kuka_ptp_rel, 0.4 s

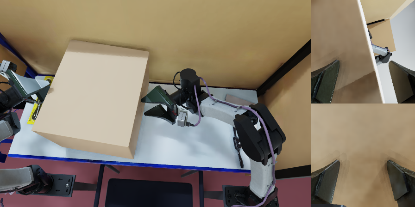R joints 37 125 77 30 -89 -95, 286 27 169, -59 80 0, 18 14 97, 87. L joints 26 83 29 74 75 -93, 307 357 256, 64 -76 9, -26 -11 96, 87. Camera 1 -5 860, 40 0 -91, 6 -100 3

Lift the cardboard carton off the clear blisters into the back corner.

R: PTP_REL {A1 0.94, A2 -1.71, A3 0.60, A4 2.41, A5 -0.25, A6 0.82}
R: GRIP(87.0)
L: PTP_REL {A1 -1.09, A2 3.14, A3 3.87, A4 4.56, A5 3.17, A6 -5.60}
